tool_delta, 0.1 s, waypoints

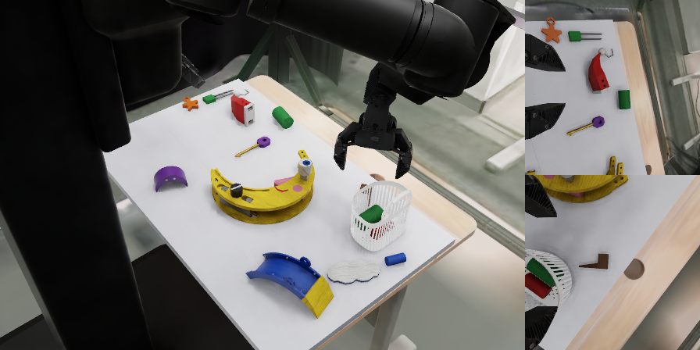R 238 797 860, 4 99 9, 97 -2 -25, 108. L -158 721 1126, 52 82 23, 39 1 -92, 45. Camera 898, 0 68 73, 100 0 0

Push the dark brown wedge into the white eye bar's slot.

R515502522501495496500 L500500500500500500501
